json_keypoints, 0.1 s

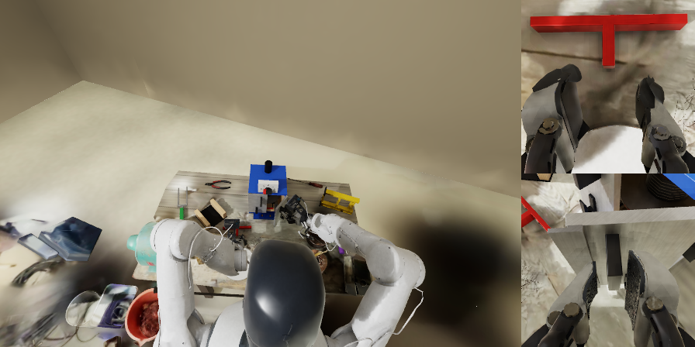R 538 -53 162, 51 74 -43, 83 -56 0, 22. L 437 167 51, 71 11 -69, 15 -99 0, 39. Camera -42 31 1106, 65 4 -76, 9 -100 2
{"right": {"points": [477.1, -142.6, 214.2, 521.0, -41.5, 162.4, 555.5, -65.0, 162.5]}, "left": {"points": [350.8, 154.2, 134.2, 440.8, 137.8, 51.2, 432.2, 196.4, 51.3]}}

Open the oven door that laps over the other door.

{"right": {"points": [478.6, -144.3, 214.7, 521.7, -42.5, 163.1, 558.4, -67.6, 163.3]}, "left": {"points": [350.6, 154.3, 134.0, 440.8, 137.2, 51.0, 432.0, 196.9, 51.2]}}
